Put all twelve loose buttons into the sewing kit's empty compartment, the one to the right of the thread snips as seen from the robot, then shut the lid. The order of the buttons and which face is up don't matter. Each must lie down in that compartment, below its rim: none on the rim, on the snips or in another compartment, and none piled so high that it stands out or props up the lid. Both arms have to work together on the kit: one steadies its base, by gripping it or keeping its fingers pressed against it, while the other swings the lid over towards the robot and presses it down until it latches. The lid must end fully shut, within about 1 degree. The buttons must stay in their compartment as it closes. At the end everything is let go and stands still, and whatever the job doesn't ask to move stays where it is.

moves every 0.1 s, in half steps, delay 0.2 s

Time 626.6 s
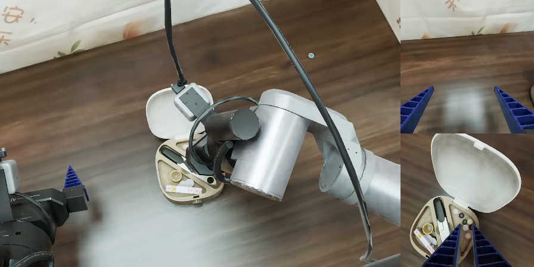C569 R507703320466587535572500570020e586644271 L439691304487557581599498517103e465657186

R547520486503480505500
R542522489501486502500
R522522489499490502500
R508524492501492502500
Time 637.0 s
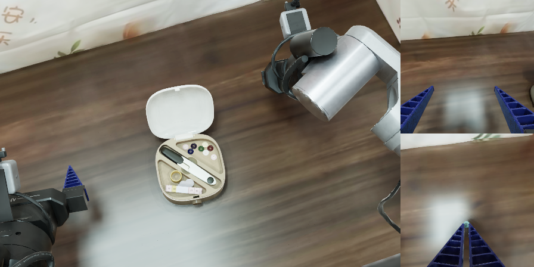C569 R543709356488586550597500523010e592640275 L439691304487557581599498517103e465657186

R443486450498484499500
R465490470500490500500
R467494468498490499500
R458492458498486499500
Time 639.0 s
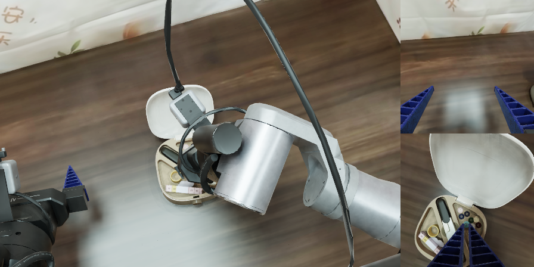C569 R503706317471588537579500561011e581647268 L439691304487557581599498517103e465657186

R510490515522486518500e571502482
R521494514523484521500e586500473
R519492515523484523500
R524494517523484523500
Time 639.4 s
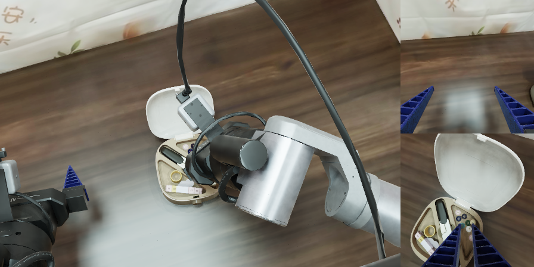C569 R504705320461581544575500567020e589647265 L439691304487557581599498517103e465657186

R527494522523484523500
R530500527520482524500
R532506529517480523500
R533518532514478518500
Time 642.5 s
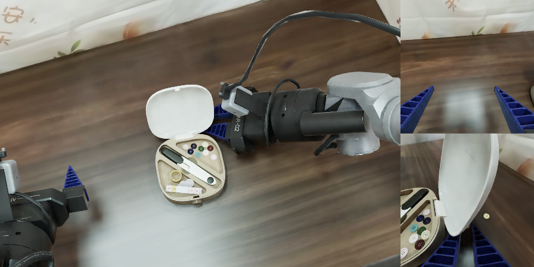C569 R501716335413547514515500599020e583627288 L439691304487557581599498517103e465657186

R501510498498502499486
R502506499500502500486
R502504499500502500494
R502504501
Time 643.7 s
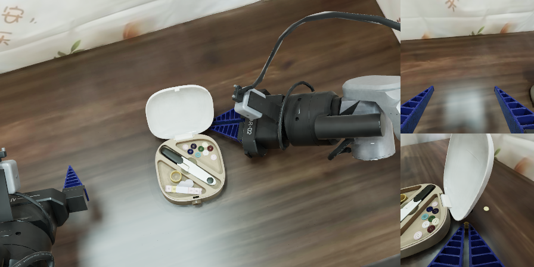C569 R507714333413547515517500599009e593624288 L439691304487557581599498517103e465657186

R521486491499508498500
R543472480498516493500
R537458462495524488500
R516448448493528488500
R492450438492530490500
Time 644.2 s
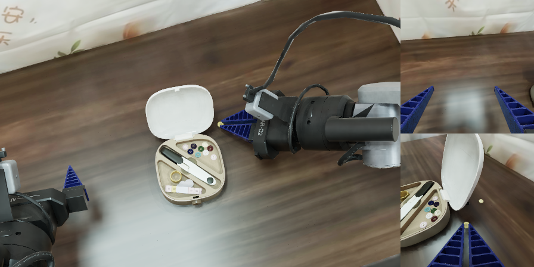C569 R514711331418552523526499597009e603621286 L439691304487557581599498517103e465657186

R481464439490532489500
R472482441490532491500
R470498442492532492500
R478510453493524494500
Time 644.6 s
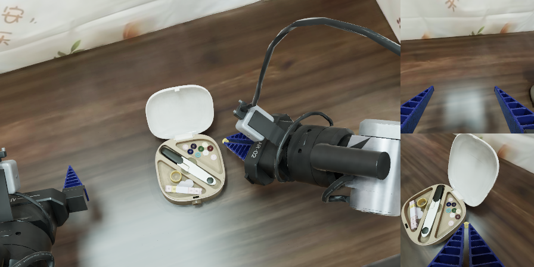C569 R514704320431562537547499588009e616628272 L439691304487557581599498517103e465657186

R484510469495514497500
R495508488497506497512
R495502495499502502512
R506494518503496505508
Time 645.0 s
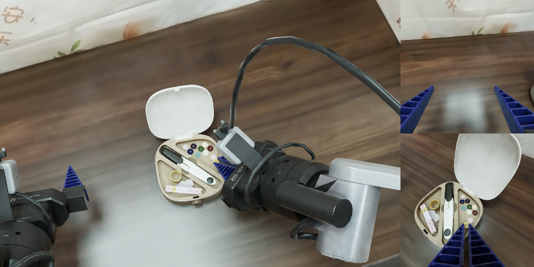C569 R510706312440567544560500580011e612639263 L439691304487557581599498517103e465657186

R511486536506492510500
R521490560511488513500
R522498566510484515500
R521504553508488508500
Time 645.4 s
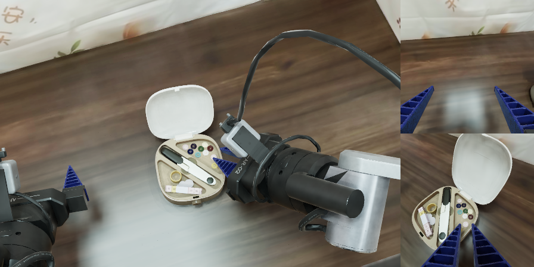C569 R511704317434562543556501583020e614636265 L439691304487557581599498517103e465657186

R511514551510488511500
R504526555510484517500
R515528554508490510500
R495528550506492508500
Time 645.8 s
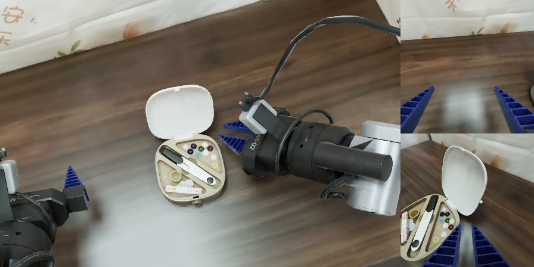C569 R513704328423551539546502589020e614630272 L439691304487557581599498517103e465657186

R474526545506490510500
R476524543506490508500
R490518530505494505500
R487516519
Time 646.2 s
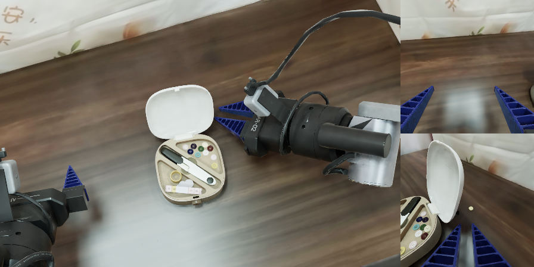C569 R510709338417542536540501592020e604629280 L439691304487557581599498517103e465657186

R480514511501500502500
R475508508
R485508508
R486506507501498502500
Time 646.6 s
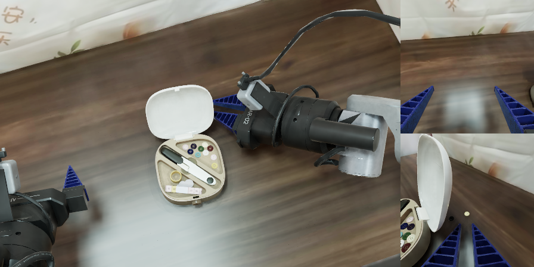C569 R507712341415539535538501592020e595632282 L439691304487557581599498517103e465657186

R486506505
R490506506
R490504506
R487506503
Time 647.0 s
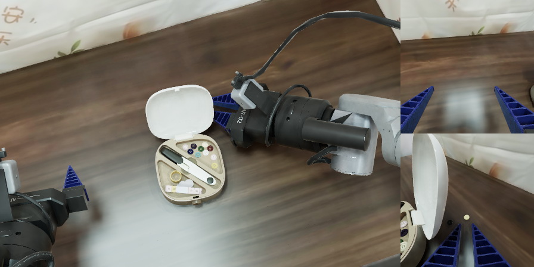C569 R504714343414538535538501593020e590634282 L439691304487557581599498517103e465657186

R491504502
R496500501
hold
hold
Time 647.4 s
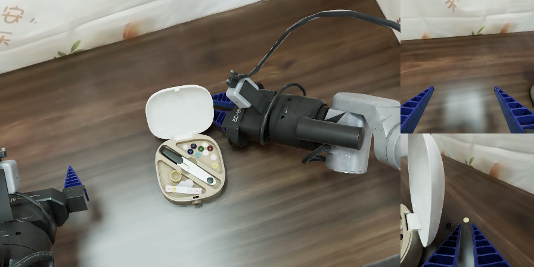C569 R502714344414538535538501593020e587634282 L439691304487557581599498517103e465657186

hold
R484510504501498502500
R471518507
R481516507
R500510508
R503510503
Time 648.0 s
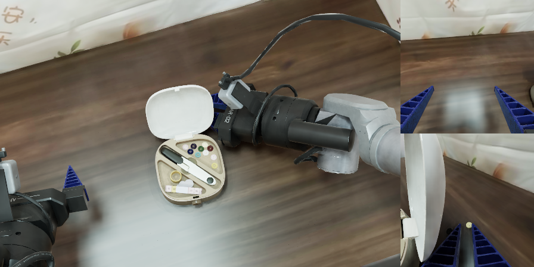C569 R498716344413536534537501593020e579637281 L439691304487557581599498517103e465657186

R500506500500500500486
R500504500501500498486
R501504498501500498494
R501502496
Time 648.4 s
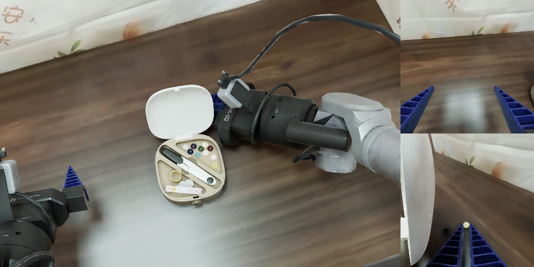C569 R498717345414537535537500593011e576637280 L439691304487557581599498517103e465657186

R522486494
R542470491e597472516
R527474493
R497488489
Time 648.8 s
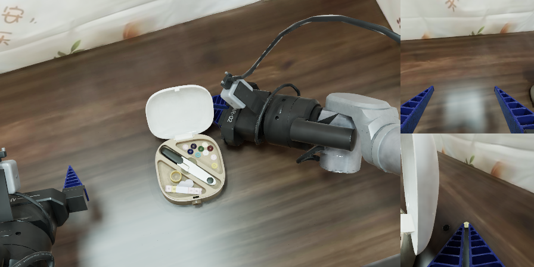C569 R502716345414538535537499593010e581636281 L439691304487557581599498517103e465657186

R495498497
hold
hold
hold
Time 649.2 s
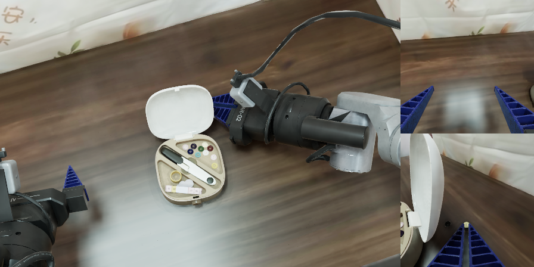C569 R504714344414537535537500593010e588634282 L439691304487557581599498517103e465657186

hold
hold
hold
R521488491499504498500
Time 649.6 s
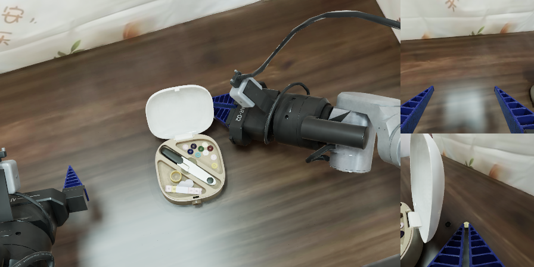C569 R503714344414537534537500593010e590633282 L439691304487557581599498517103e465657186

R539478479497508495500
R542472459494512492500
R533470445492516490500
R524472449492514492500
R506468446490518491500
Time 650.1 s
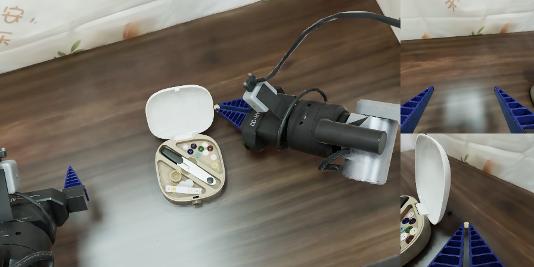C569 R512710339420544540544499590010e604631278 L439691304487557581599498517103e465657186

R499464442491524487500
R492470459493516496500
R486478461491516494500
R479486449490524485500
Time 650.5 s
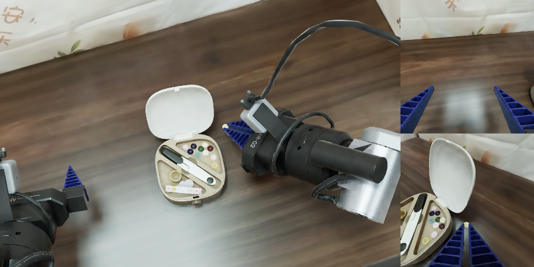C569 R514705328430553547556500583009e613638262 L439691304487557581599498517103e465657186

R472484457493514496500
R480498468493512496500
R481516462490520489500
R472512457491514495500
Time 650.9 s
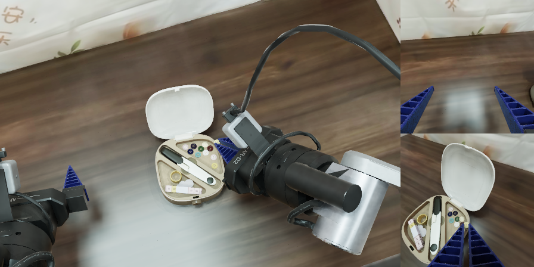C569 R511703320440561552566500575009e608646253 L439691304487557581599498517103e465657186

R483512471493508496500
R495508488497506497512
R494502492498502499512
R507496506490502514508
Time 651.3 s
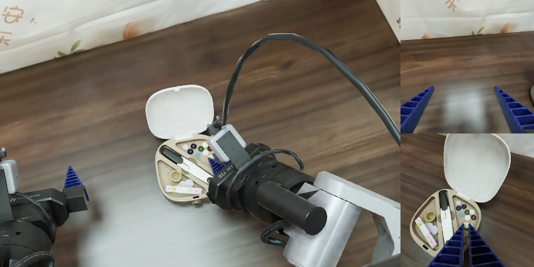C569 R508705314449566554573500569011e602651248 L439691304487557581599498517103e465657186

R510488515482502528500
R522486527481504526500
R519490522481504524500
R515492523482502522500
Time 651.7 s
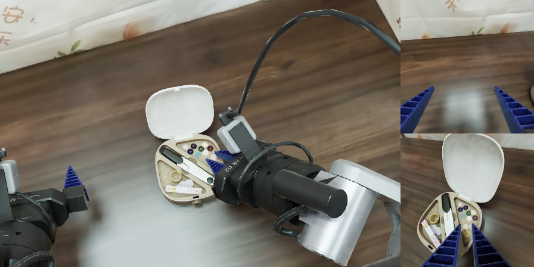C569 R508704315441564548572517567020e606648250 L439691304487557581599498517103e465657186

R514498518483502518500
R510500517485502517500e517478523
R508504510484500514500
R509506513485502510500
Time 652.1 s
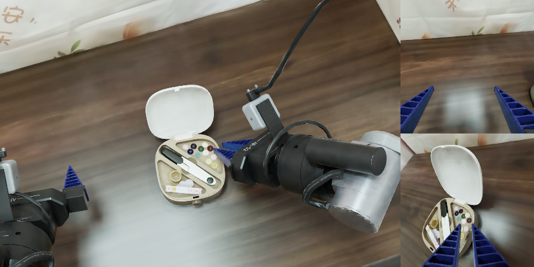C569 R511702318431560540569538562020e613642257 L439691304487557581599498517103e465657186

R507506512487500511500
R504506507487500509500
R508508510488500505500
R500506506490500508500
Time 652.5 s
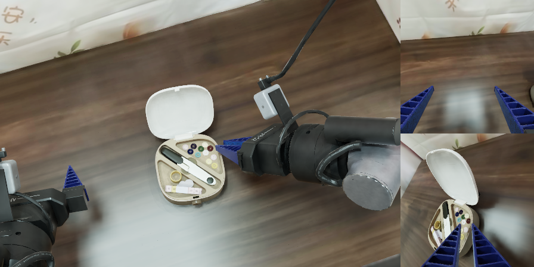C569 R512703320425558533565551556020e615637262 L439691304487557581599498517103e465657186

R504506509490500506500
R503508505490500506500
R504508507490500506500
R501506502493500502540
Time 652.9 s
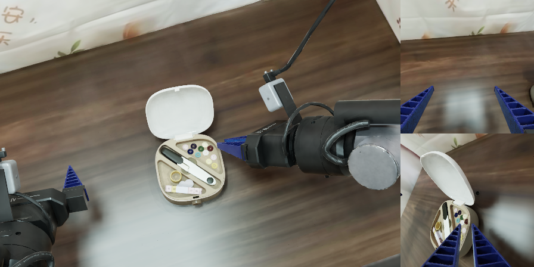C569 R512704321422556528562559552020e615634266 L439691304487557581599498517103e465657186

R500500506499502502540
R499500502500500500540
R500502500500500500540
R500500500500500500537
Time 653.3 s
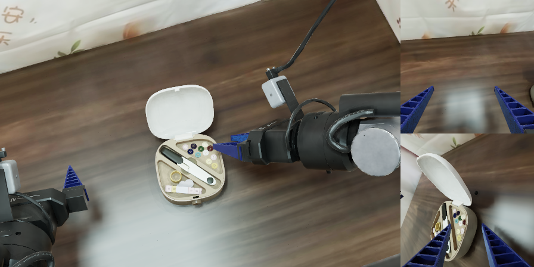C569 R513705322421555526560562550060e614634267 L439691304487557581599498517103e465657186

R500502500500502500520
R500502500500500500506
hold
hold
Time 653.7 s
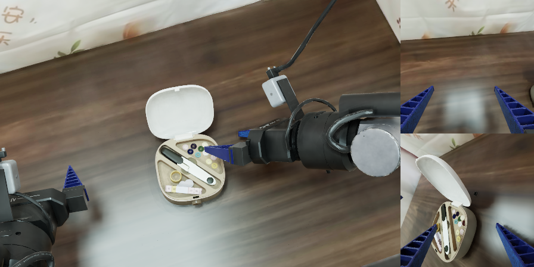C569 R513705322421555527561562550102e614634267 L439691304487557581599498517103e465657186

hold
R481500507
R466502512
R455504515
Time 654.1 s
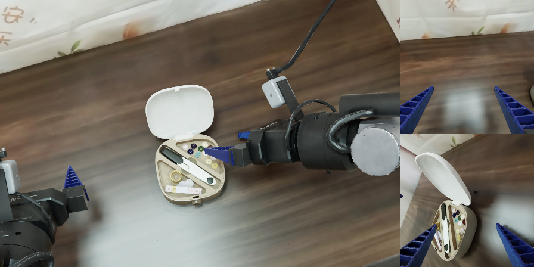C569 R512705322421556526561562550102e613635267 L439691304487557581599498517103e465657186

R454508517
R470504511
R475504508
R473506507
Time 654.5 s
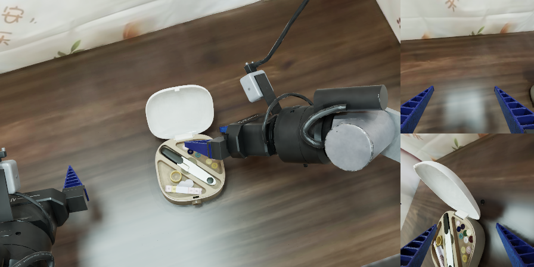C569 R504706325421555527560562550102e606637271 L439691304487557581599498517103e465657186

R471504507
R481504507
R484504506
R486504505
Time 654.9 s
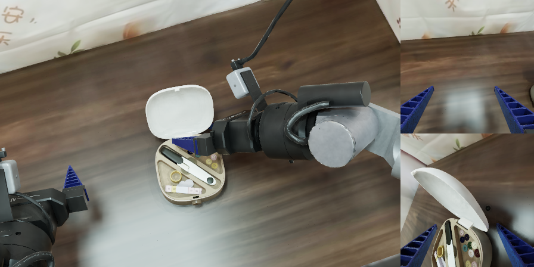C569 R499706326421555527560562550102e602638272 L439691304487557581599498517103e465657186

R487502503
R489502503
R487502503
R487504503
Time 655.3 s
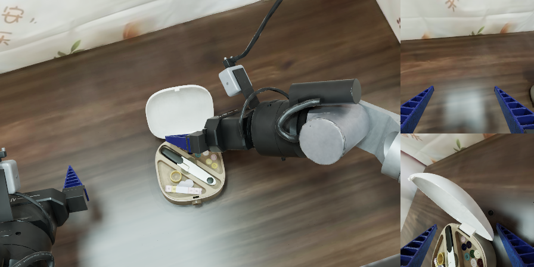C569 R496707328421555527560562550102e599639273 L439691304487557581599498517103e465657186

R491502502
hold
hold
hold
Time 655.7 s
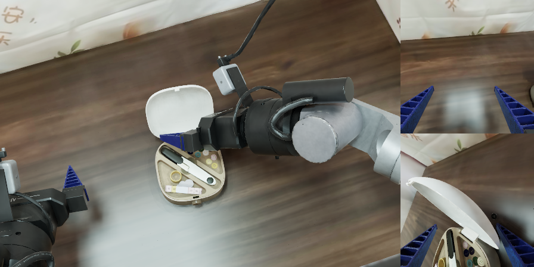C569 R494707328421555527560562550102e596639274 L439691304487557581599498517103e465657186

hold
R487502503
R473504507
R468504510
R472504511
R484508506
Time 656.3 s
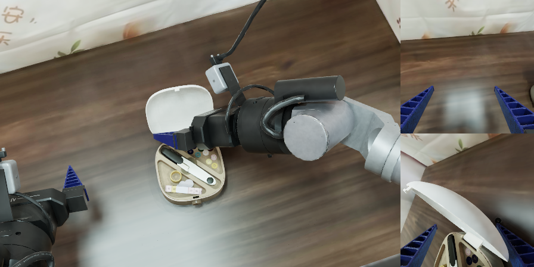C569 R490708329421555526560562550102e593639275 L439691304487557581599498517103e465657186

R496512501
R502510501
R502506501
R507506498
